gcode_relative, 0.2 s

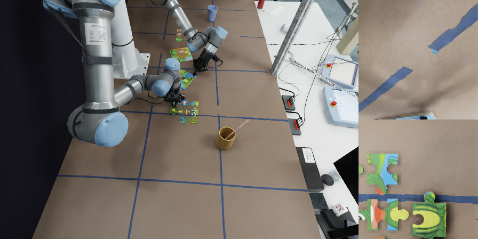R 331 -346 22, 0 0 -100, -100 1 0, 12. L 450 -77 19, -49 -43 -76, 66 -75 0, 0. Camera 408 -1134 1004, -3 57 -82, 100 5 0

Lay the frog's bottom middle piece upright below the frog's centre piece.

T1 G91 G1 X-0.1 Y-0.3 Z-2.3 A0.0 B0.0 C0.0 S0.0
